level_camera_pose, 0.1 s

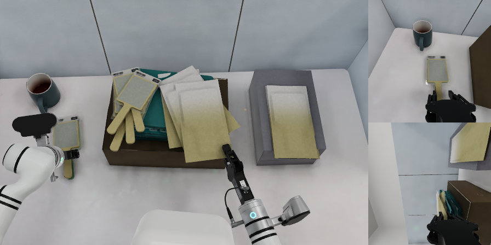R 112 828 363, -32 0 95, 0 100 0, 15. L -322 978 410, -7 91 41, 98 -1 18, 39. Camera 1030, 1 88 47, 100 -1 0
R528707341468500595500600500015 L419745353493591541598499518039

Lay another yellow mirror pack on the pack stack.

R528707341467500594500600500000 L423732354496591542600499510040
